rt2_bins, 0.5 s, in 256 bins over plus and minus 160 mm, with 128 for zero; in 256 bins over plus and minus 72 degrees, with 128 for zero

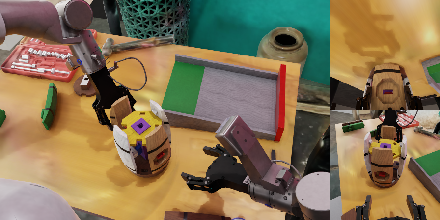R 343 -161 125, 41 78 -47, 88 -47 -1, 68. L 461 42 90, -29 -35 -89, 79 -61 -2, 61. Camera 12 -202 725, 60 17 -78, 19 -98 -8

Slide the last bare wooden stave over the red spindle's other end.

0 128 128 128 128 128 128 5 125 123 128 128 128 128 183
